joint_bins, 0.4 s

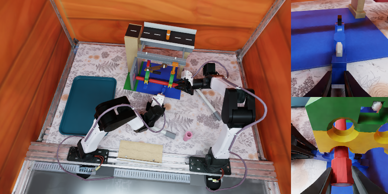R joints 6 113 72 -25 -61 -67, 400 -128 98, 12 89 -44, 99 -11 4, 25. L joints -59 124 47 52 -39 -16, 339 -40 26, 90 -28 -34, -29 -96 0, 17. Camera -135 19 940, 47 2 -88, 8 -100 2

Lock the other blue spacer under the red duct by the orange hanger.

128 127 128 129 128 128 0 128 128 128 128 128 128 0
